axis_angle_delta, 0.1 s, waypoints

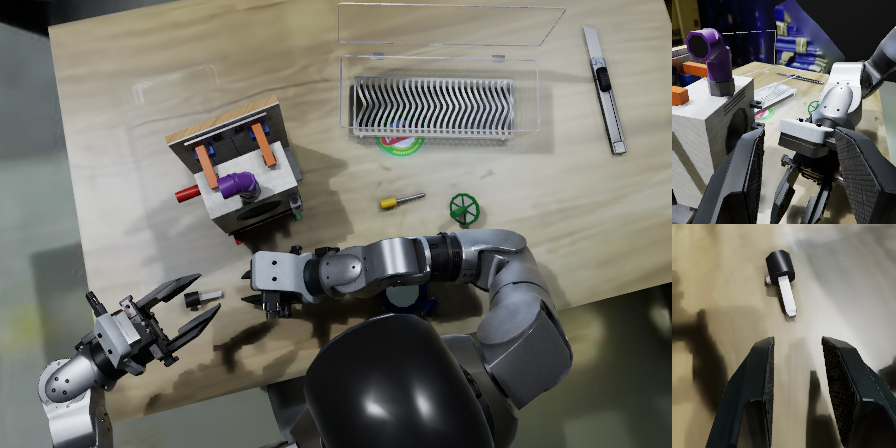R 211 96 33, 32 79 -52, 90 -43 -10, 24. L 209 133 185, 14 -99 -1, -99 -14 6, 38. Camera 100 19 931, 15 -8 -99, -46 -89 0

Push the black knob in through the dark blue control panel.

right position: -0.1 0.7 0.0; rotation: -0.73 -0.63 0.27 2.2; gripper: 2.4
left position: 0.1 0.6 0.2; rotation: -0.70 0.55 0.46 3.2; gripper: 3.8
